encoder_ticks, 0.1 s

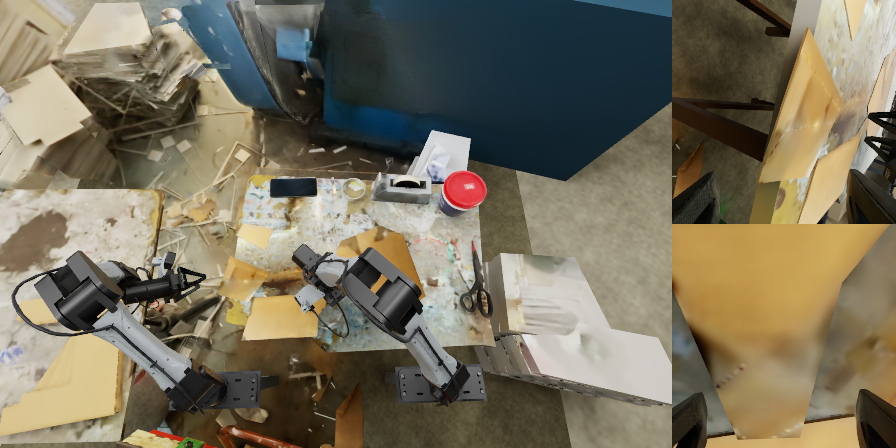R joints 46 136 73 -26 3 -82, 269 -1 24, 5 -2 -100, 78 62 3, 73. L joints 46 146 77 -51 48 38, 291 390 49, 29 -75 -59, 21 -55 81, 65. Camera 39 -18 1065, 39 -1 -92, -3 -100 0
2571,3592,2878,1755,2082,1113,73,2567,3708,2923,1471,2590,2482,65

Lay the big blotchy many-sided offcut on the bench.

2574,3616,2879,1761,2083,1122,74,2569,3707,2923,1468,2587,2483,65
